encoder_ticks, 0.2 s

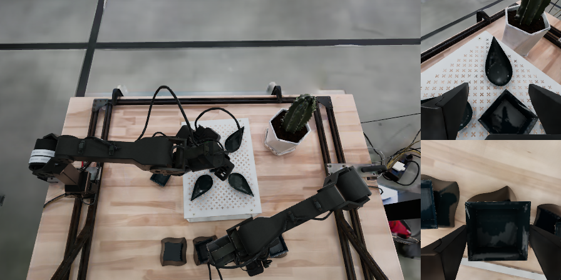R joints 25 125 105 -70 -10 -82, -200 -80 84, -16 -4 -99, -29 96 0, 60. L joints 0 103 92 -41 -30 -38, 75 -8 229, 49 -55 -68, -69 -71 8, 60. Camera -191 22 914, 39 -1 -92, -2 -100 0
2327,3466,3245,1257,1938,1113,60,2047,3224,3090,1579,1707,1615,60

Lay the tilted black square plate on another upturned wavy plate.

2325,3465,3240,1261,1942,1114,20,2047,3224,3090,1579,1707,1615,60
